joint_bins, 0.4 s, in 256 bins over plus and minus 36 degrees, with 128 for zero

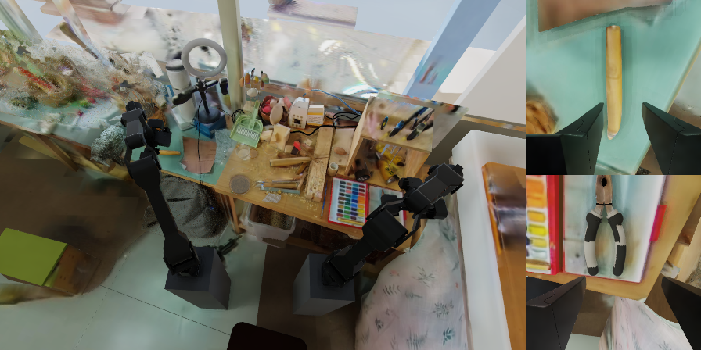R joints -50 96 71 -66 0 -49, 187 -455 171, 0 1 -100, -2 -100 -1, 69. L joints 27 144 119 -54 6 117, 473 458 67, 21 -1 -98, -98 0 -21, 34. Camera -196 -16 1039, 50 3 -86, 6 -100 0

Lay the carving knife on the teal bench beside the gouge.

128 128 128 128 128 128 205 128 110 112 127 128 128 115
